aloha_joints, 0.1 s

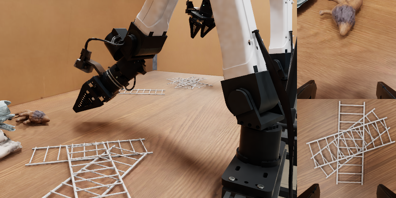R joints -26 97 93 -61 0 0, 363 -426 224, 37 -18 -91, -44 -90 0, 52. L joints -18 110 53 7 -33 -26, 439 202 52, 69 35 -64, 39 -92 -8, 58. Camera -53 709 243, 49 -84 -24, -87 -50 0
[-0.307, 1.912, 0.920, 0.125, -0.580, -0.462, 0.63, -0.449, 1.700, 1.629, -1.069, -0.006, 0.000, 0.57]

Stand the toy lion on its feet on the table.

[-0.256, 1.938, 0.996, 0.094, -0.540, -0.412, 0.64, -0.386, 1.769, 1.636, -1.066, 0.007, 0.007, 0.46]
